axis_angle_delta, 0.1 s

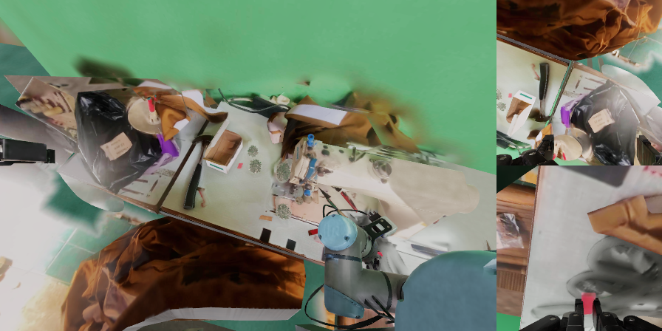R 263 -393 15, -3 -64 -77, 100 -5 -1, 13. L 374 364 421, 47 -1 -88, -2 100 -2, 88. Camera 144 -5 756, 51 -2 -86, -4 -100 0

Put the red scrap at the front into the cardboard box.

right position: 0.1 0.3 0.7; rotation: -0.26 -0.90 -0.35 0.3; gripper: 0.0
